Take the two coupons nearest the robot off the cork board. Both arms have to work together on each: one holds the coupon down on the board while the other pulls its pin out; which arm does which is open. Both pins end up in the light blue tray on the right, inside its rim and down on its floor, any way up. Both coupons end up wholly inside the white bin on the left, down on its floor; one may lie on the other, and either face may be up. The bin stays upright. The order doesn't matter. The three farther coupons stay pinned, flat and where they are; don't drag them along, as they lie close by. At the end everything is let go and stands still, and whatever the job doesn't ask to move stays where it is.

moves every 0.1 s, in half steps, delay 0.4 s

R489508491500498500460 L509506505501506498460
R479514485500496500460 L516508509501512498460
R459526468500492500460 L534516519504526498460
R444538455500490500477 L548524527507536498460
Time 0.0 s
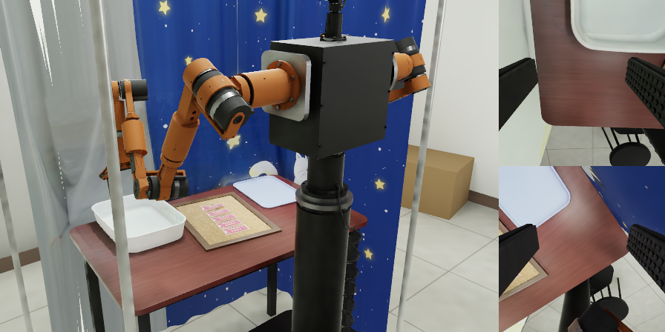C520 R567626692499600498600501495073e555608654 L402649580499600500578500563073e431623537

R427550438500486500500 L562534535508546497475
R415558430500484500500 L573540541510554495490
R410560426500482500500e518544411 L577542542510556495500
R410560426500482500500e541556443 L580542539510556495500
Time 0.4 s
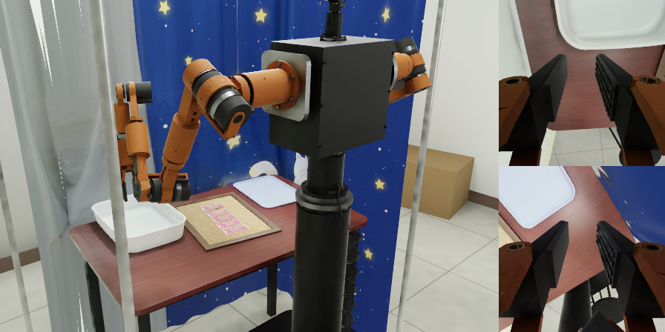C520 R559631686499600498600501500019e553611643 L408653584501600504588498548011e433626535

R416562429500482500500 L583542539510556495500
R415562427500482500500 L583542539510556495500
R415560427500482500500e534534469 L582544536510556495500
R415560427501482498500e530528481 L582544536510558495500
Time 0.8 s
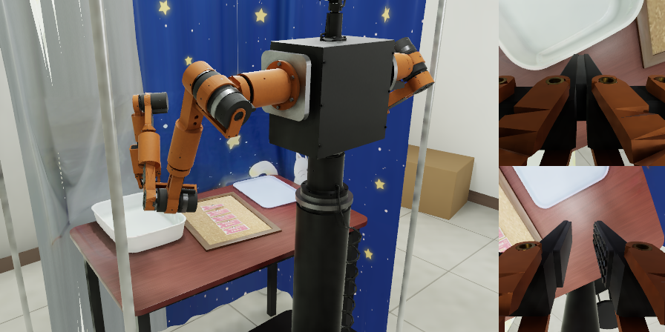C520 R541642672499600498599501510019e553616625 L423661592506599509599493512000e437630532

R415560427500482500500 L582546533510558495500
R413560429500482500500 L581548532510556495500
R413562429500484500500e509510502 L570544526521544484500
R413560429501482498500e501506514 L558536521533534473500
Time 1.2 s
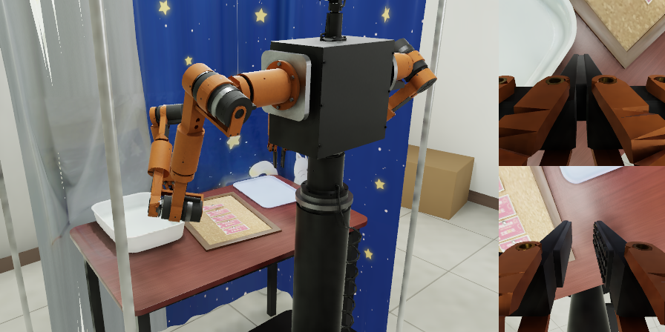C520 R523654656499600499597501522019e559624616 L441670601515598513594490468000e441634529

R420564434501482498500 L548536515535528472500
R426568442500484500500 L545534515535526472500
R441570452500488500500 L538530511529522475500
R453568463500488500500 L533526510524518478500
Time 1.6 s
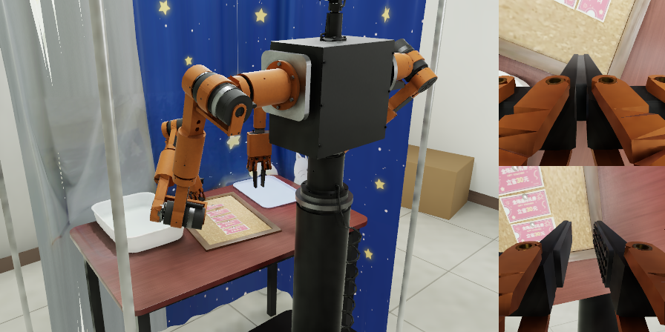C520 R504667640500600499594501534019e562626613 L459679608530594519573490433000e443636524

R470560477500490500500 L526522509520516483500
R479552485500494500500 L519518506514512486500
R488540492500496500500e502502525 L512512505511508491500
R494528498e504504529 L506508505508506494500
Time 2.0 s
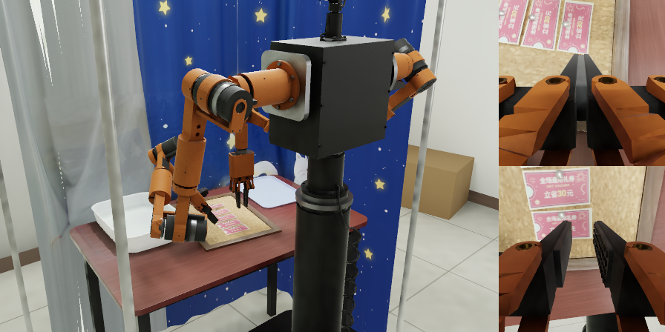C520 R489684628501600500589500545019e560626615 L470686611554577533555497417000e445640512

R496514502 L500504503
R502506504
L496500499
R502502504 L496500499
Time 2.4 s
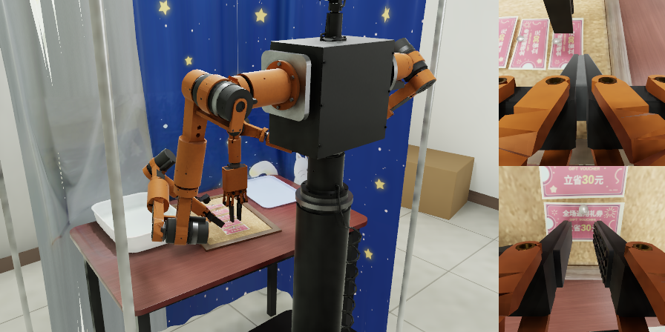C520 R485692624500600499587500550019e560625617 L474690612563570535549501413000e446641510

R502502504
R503500503
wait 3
R499508504 L508504509
R499516507 L517510517
R498524509 L529518525
R497528510e502502528 L535522530
R499524507501498498500e502502531 L524522521
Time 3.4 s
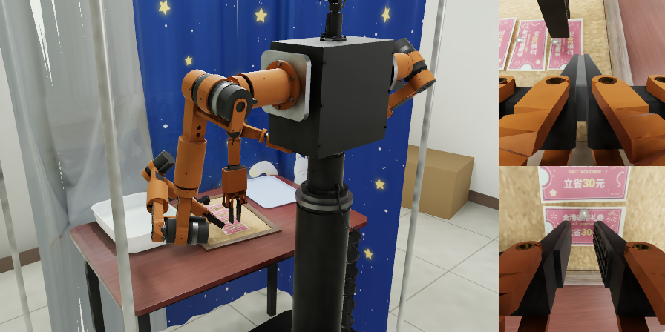C520 R485693625500600500587500549019e560626619 L474690612563569535549500413000e446641510

R502520507 L512524510
R500514503 L505520504
R500512500 L502514501
R500508500 L499510502
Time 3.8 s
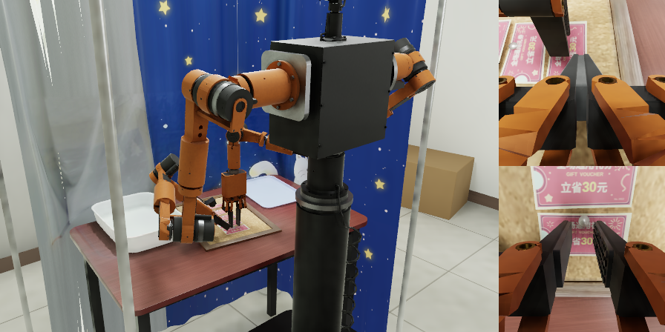C520 R485698626500600499587500549019e560626622 L479694616563569535549500413000e450642513

R500506500e503502521 L496508499
R500504500e503502521 L498506499
hold
hold
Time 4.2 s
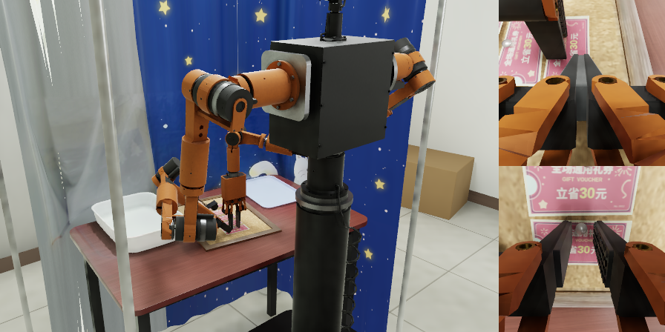C520 R484700627501600500587499550019e560626624 L480698618563569535549500413000e451642515

hold
R497500500 L499500502499500502507
R498498499 L499498502
R500500500499500502495
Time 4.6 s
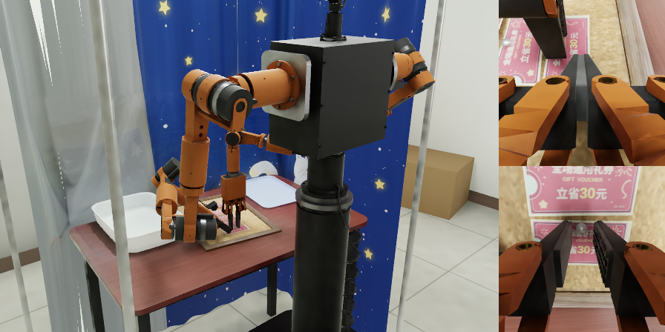C520 R484700627501600500586499550019e560626626 L480698618563569535549500413000e451642515

R500500500499500502495
R500500500500500500494
R500502500500500500494
R500502500500500500494
R500500500500500500495
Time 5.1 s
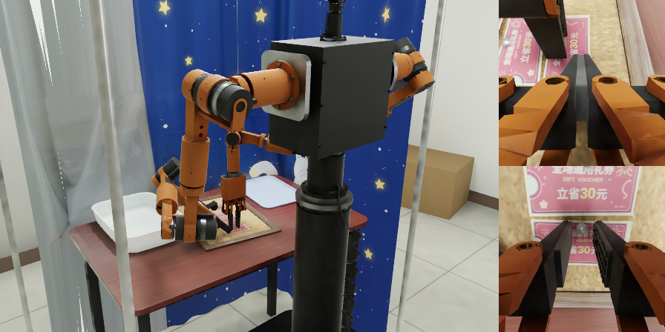C520 R484700627500600500586500550017e561626626 L480698618563569535549500413000e451642515

R500500500500500500495
R500502500500500500495
R500502500500500500495
R500500500500500500495
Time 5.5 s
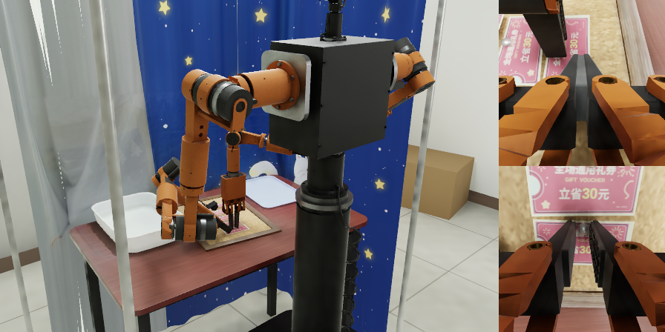C520 R484700627500600500586500550012e561626626 L480698618563569535549500413000e451642515

R500500500500500500495
R500498500500500500507
R502496501
R500492500e499498520
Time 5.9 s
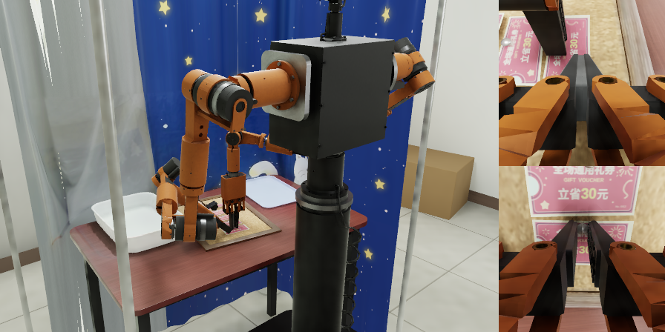C520 R484700627500600500587500549009e561626626 L480698618563569535549500413000e451642515

R500486500e498496524
R501480498
R503476500
R502472501
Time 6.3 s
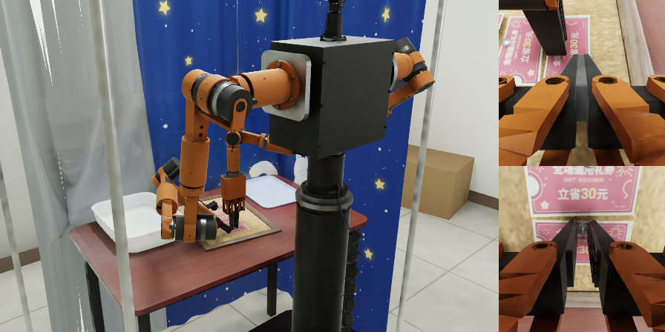C520 R484700627500600500587500550009e561626627 L480698618563569535549500413000e451642515

R500470500
R500474500
R500480500e496492523
R500488500e497494521
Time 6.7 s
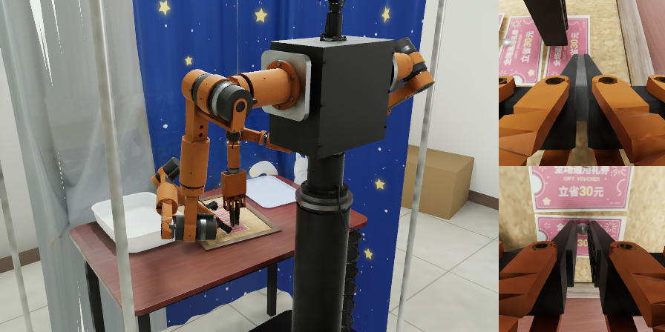C520 R485696627501600500587500550009e560625630 L480698618563569535549500413000e451642515

R500496503
hold
hold
hold
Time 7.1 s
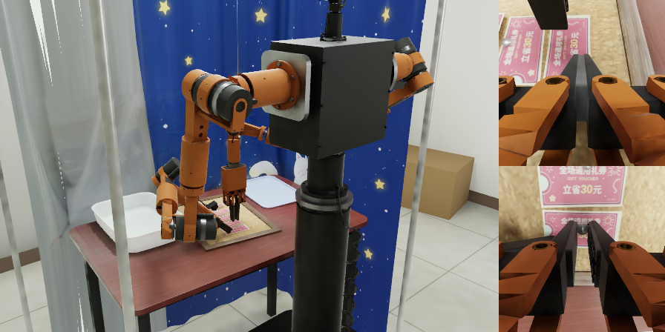C520 R484691627500600500587500550009e560624632 L480698618563569535549500413000e451642515

R505500512 L494502495498500506500
R510500522 L485502490492500512500
R522500542 L477502483489502519500
R529500556 L471500478486502525500
R540502579 L470502477487500528500
R547500593 L470502477487500528500
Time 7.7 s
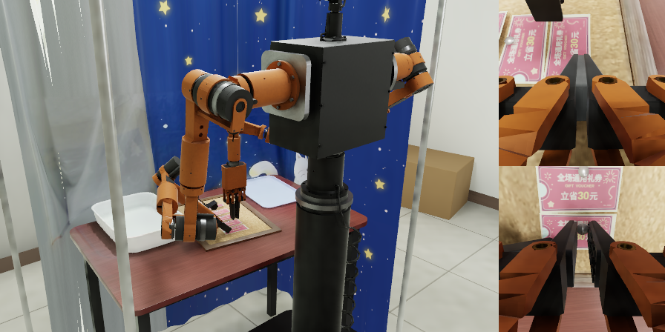C520 R485691630500600500587500549009e561624635 L479698617560573534549500413000e450642515

R552500605 L476502482487502521500
R554500609 L480502486491502516500
R557500612 L490492494490500518540
R557500612 L497484497487500521540
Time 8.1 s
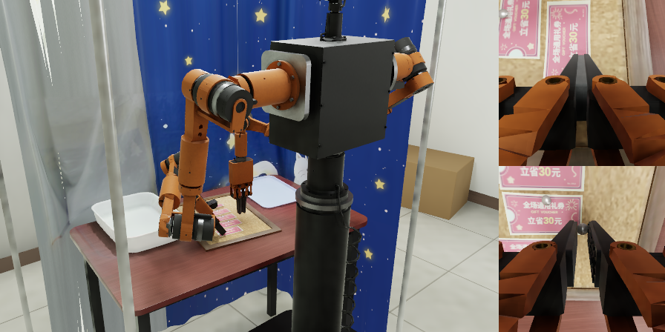C520 R492690642500600500587500550009e566626642 L474698613547584527549501413000e449641517

R554500609 L499488507485502527540
R554500606 L501492517484502531535
R550504595e535498533 L503502518483500533522
R544506587e529498525 L501512517483500533512
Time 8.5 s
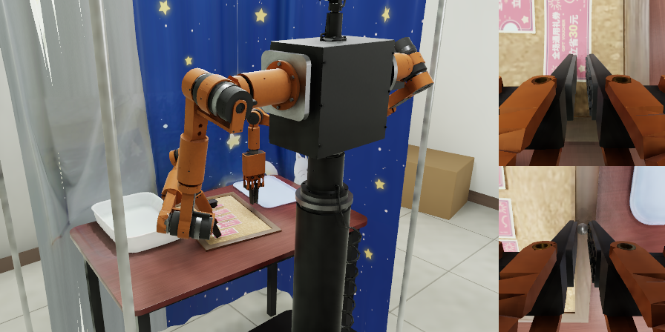C520 R503691664501600499587500550009e576628655 L470698610534592519549500413018e448640521

R536514572 L501514511486502525500
R530524560 L502512507489502519500
R524528546 L502508501494500510500
R519528537
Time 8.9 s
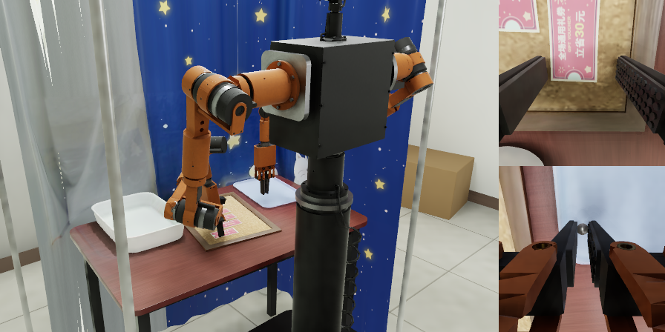C520 R514691686500600500587500550009e585627665 L470698613512599506549500413061e452637533

R512522523 Le513506498
R510516516 Le515506497
R503506508500500500514
R500500503500500500512
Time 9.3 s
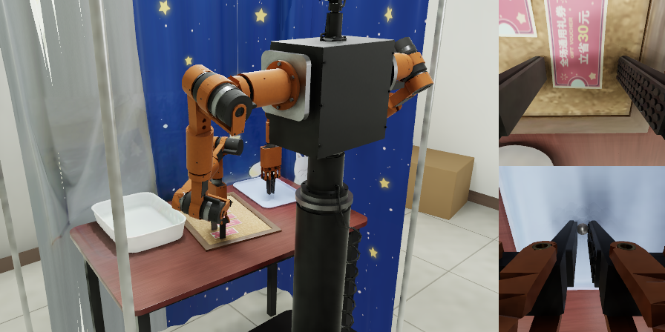C520 R520696697501600500587500550009e589627668 L470701614500600500548499412062e456635540

R500500500500500500509
hold
hold
hold
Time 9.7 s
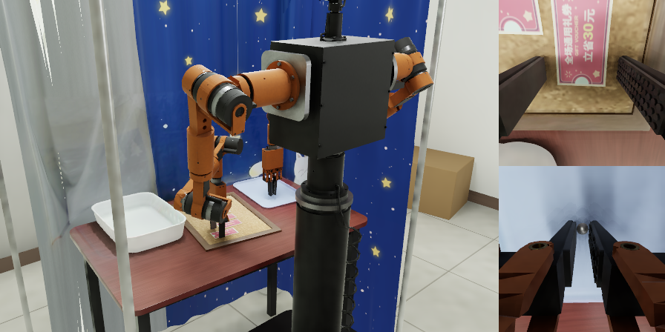C520 R521699700501600500587500549015e590627669 L470700614500600500548500412062e457635541

hold
hold
hold
hold
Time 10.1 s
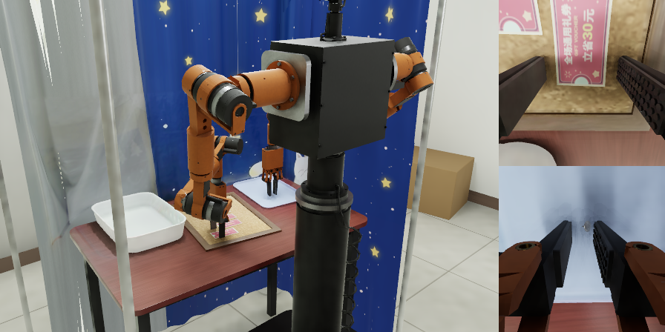C520 R521699700501600500587500549019e590627669 L470700614500600500548500412062e457635541

hold
hold
hold
R500488500 L501504498
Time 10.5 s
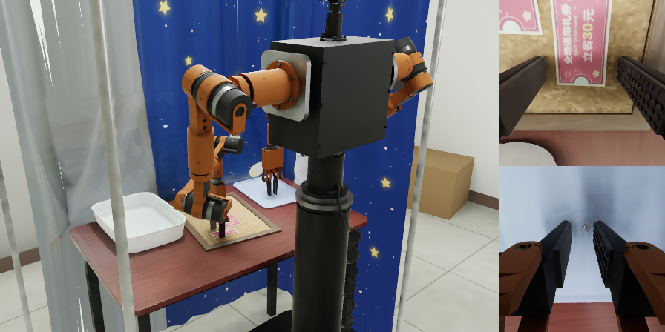C520 R521699700501600500587500549019e590627669 L470700614500600500548500412062e457635540

R500476500 L501508498
R500456500 L501512498
R500440500 L500512500
R499442502 L500510500
R502452501 L500508500
R502476501
R500494500e495502493
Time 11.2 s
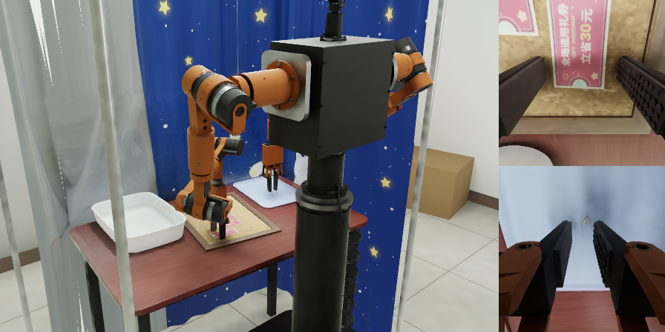C520 R521692700501600499587500550020e590625670 L470702614500600500548500412062e457636540

Re497504492
hold
hold
hold
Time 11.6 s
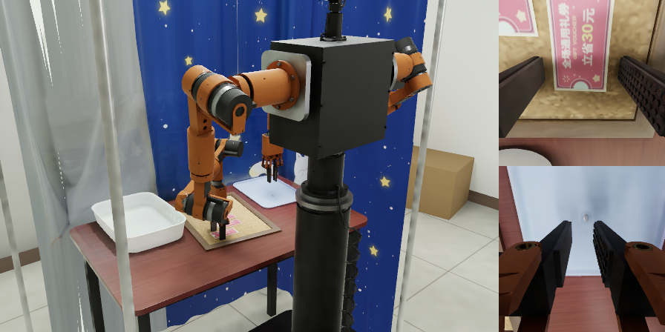C520 R521684701500600500587500549020e589623672 L470702614500600500548500412064e458636540

L500496500502500501495
L500490500502500501495
L500494500500500500495
L500498500500500500494
L500500500500500500494
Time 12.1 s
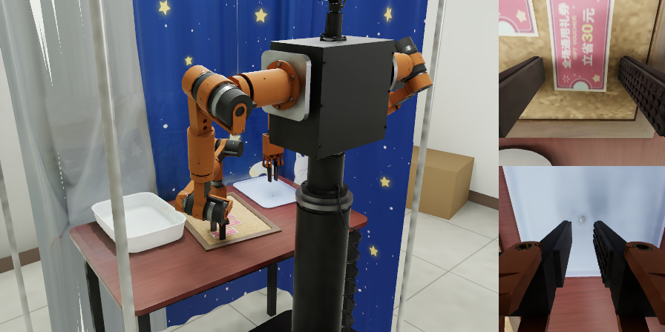C520 R521684701500600500587500549020e589624672 L470702614500600500548500412063e458636540

L500500500500500500494
L498500499500500500494
L500500500500500500495
L499500502500500500494
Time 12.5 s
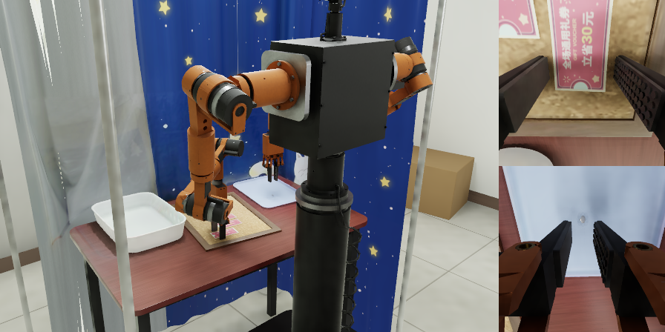C520 R521684701500600500587500549020e589624672 L471702614500600501548501412055e458636540

L499502502500500500494
L499502502500500500495
L499500502500500500494
L499500502500500500495
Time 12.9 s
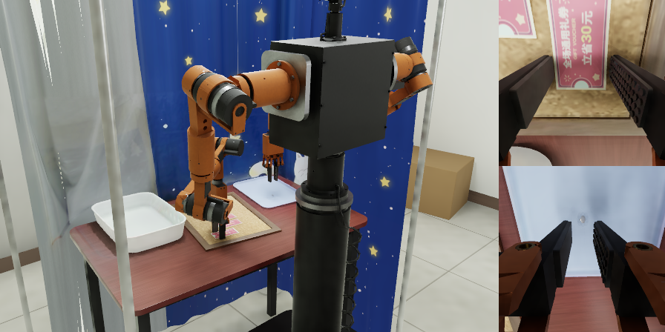C520 R521684701500600500587500549020e589624672 L471701614500600500548500412049e458636540

L500498500500500500495
L500494500502500501507
L499476502
L498462499
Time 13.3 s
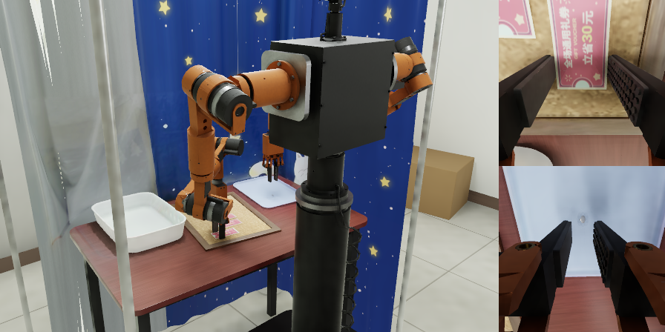C520 R521684701500600500587500549020e589624672 L471701614500600500548500412047e458636540

L496436499500498500500
L492414501500496500500
L461410503501496498500
L429412500501496498500
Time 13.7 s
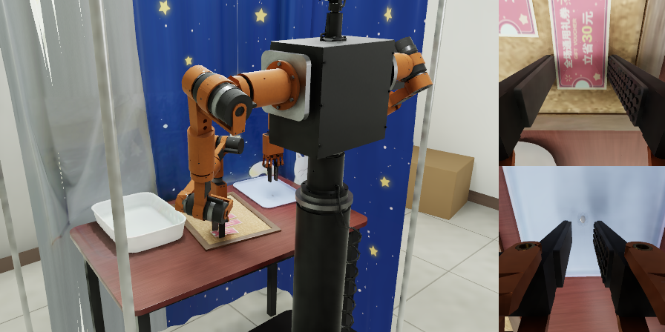C520 R521684701500600500587500549020e589624672 L470699614500600501548501412047e457636541

L398444500500496500500
L382478500500496500500
L372494496499494502500
L372496499502494501500e421466482
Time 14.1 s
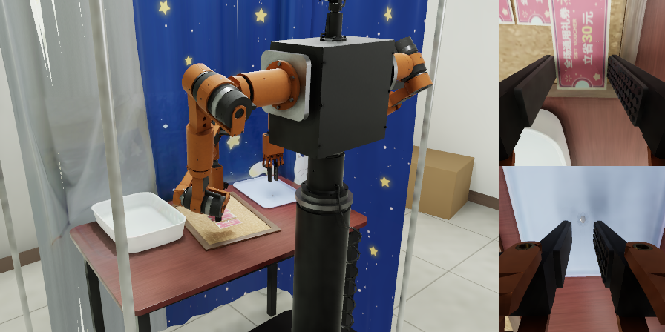C520 R521684701500600500587500549020e589624672 L465682614501600501550500413047e454632544

L372502499502494501500e425464481
L374506497500494500500
L391524499
L403540499500494500500
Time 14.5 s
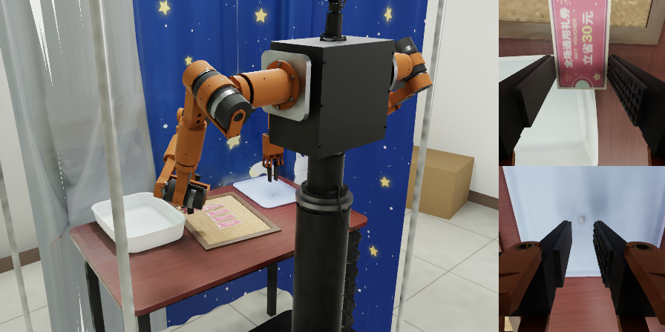C520 R521684701500600500587500549020e589624672 L438677613500600500552500415047e439626543

L426554497
L442560498
L457558501500496500500
L467556498
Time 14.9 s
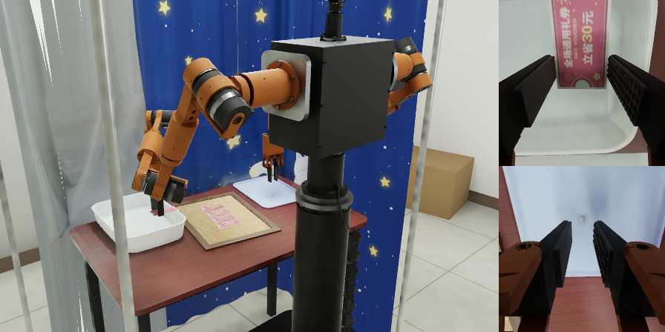C520 R521684701500600500587500549020e589624672 L416680613500600501555500416047e428620540

L477546499
L482538500
L486528501
L489520501500498500500
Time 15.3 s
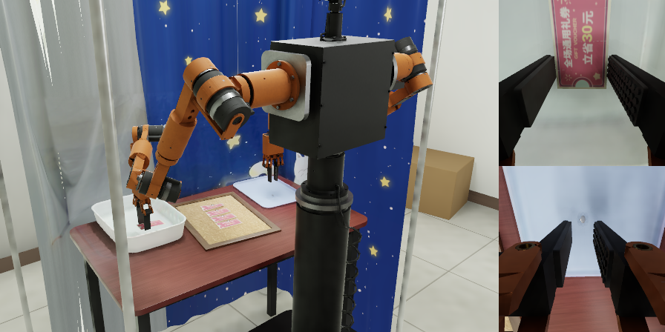C520 R521684701500600500587500549020e589624672 L406693613501600500557500418047e426619539

L494510500
hold
hold
hold
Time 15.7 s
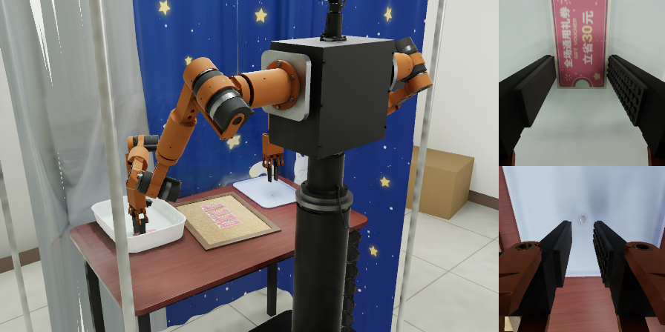C520 R521684701500600500587500549020e589624672 L402701612501600500557499418047e426619539

L500496500502500501517
L500494500502500501517
R492500488 L500478500503500497514
R483500477 L500464500504500493500
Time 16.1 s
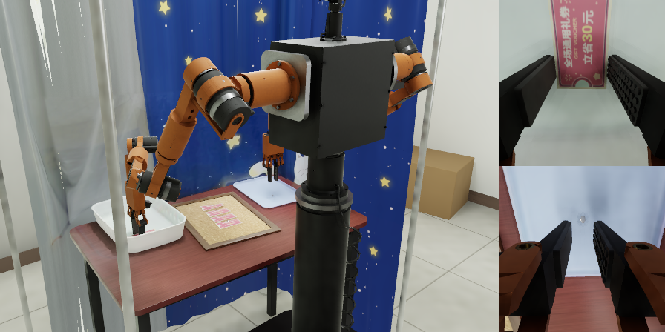C520 R521684701500600500587500549020e588624672 L401702612501600500558499418047e425619539

R466500453 L502438501508502488500
R455500435 L502416501511502483500
R446498422 L527404502513502479500
R444498418 L551402504515504476500
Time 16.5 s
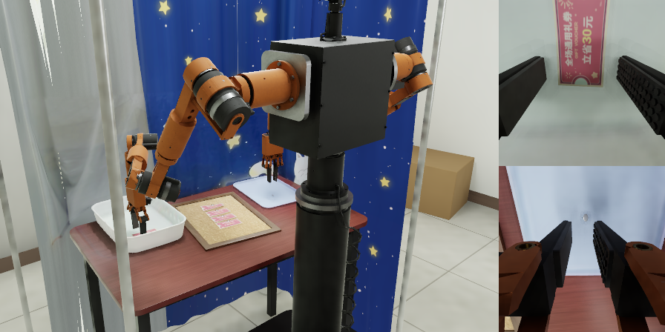C520 R520684699500600500587500549020e586624670 L402697613503600502557500418062e424618538

R441498415e447506439 L587442511516504475460
R442500417e445502435 L612480514515502476460
R441500415 L624502511514504475460
R442498417 L626508513516504475467
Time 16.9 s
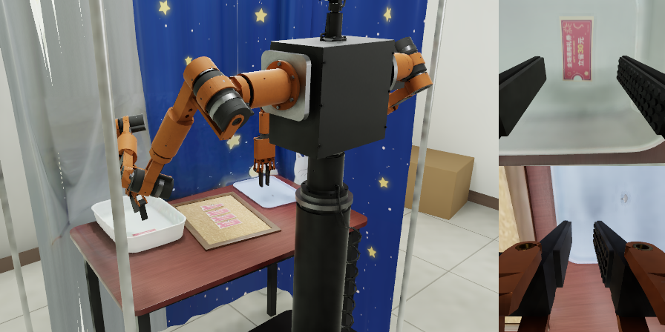C520 R511684686500600500587500549020e580625664 L406680614516598510556500417062e422617535

R441498415 L626510513516504475486
R442498417 L627510514515504473500
R442498417 L616520518514504475500
R441498415 L607530520514504478500
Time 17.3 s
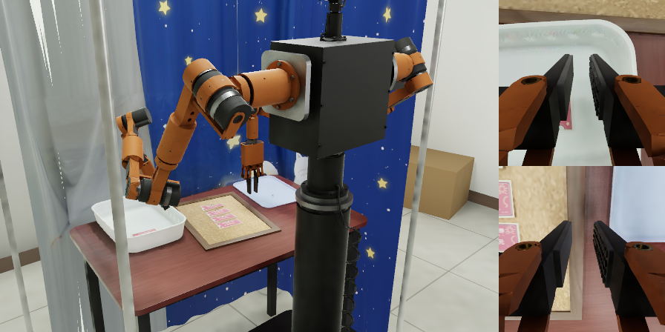C520 R499684668501600500587500549020e570625652 L428675616533592521553500415008e428624532

R447514426 L585542520513502479500
R454530437 L567550523510502482500
R473544461 L544548519509502487500
R489550482 L533542517508500488500
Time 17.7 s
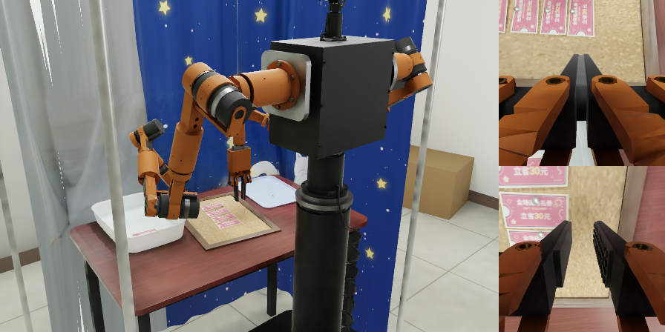C520 R487684651501600499587500549020e560622642 L453678620549582529551500414000e439633528

R497540495 L518532513505500491500
R500528497 L512522510502500494500
R500514500 L506512505
hold
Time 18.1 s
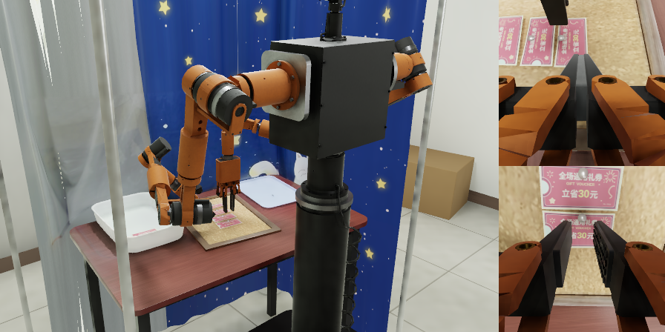C520 R479690639500600499587500550020e555619635 L465688624559573534549501413000e447637526

hold
hold
R498504499 L507504504
R498508499 L518506510
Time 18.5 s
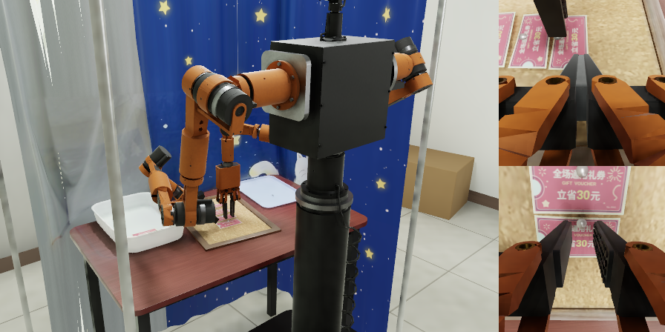C520 R479695640500600500587500549020e555619634 L468692626562570535549500413000e449638527

R498510499 L525510516
R498512499502498501500 L530514517500502497500
R500512500 L521516513
R500510500e501500511 L510518506
R500510500e498498514 L505516504
